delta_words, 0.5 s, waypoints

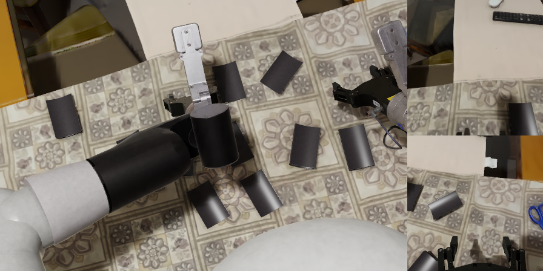R 277 981 417, -30 70 64, 90 0 43, 69. L -26 1030 408, -17 80 58, 96 1 27, 60. Camera 1080, 0 95 30, 100 0 0

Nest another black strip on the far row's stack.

R right 0 tipaway 0 L right 86 down 12 away 14 tipaway 2 cw 1 tipleft 1 close 1
